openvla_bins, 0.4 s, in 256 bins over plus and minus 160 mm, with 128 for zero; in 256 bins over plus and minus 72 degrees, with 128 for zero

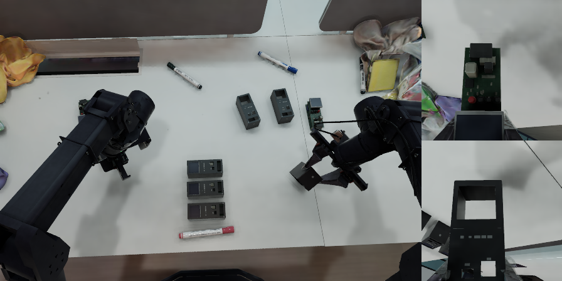R 245 80 662, -51 48 72, 67 74 -2, 39. L -275 32 681, -57 28 77, 43 90 0, 34. Camera 756, 1 -38 -93

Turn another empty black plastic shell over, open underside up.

128 153 139 97 127 155 0 127 164 133 96 121 161 0
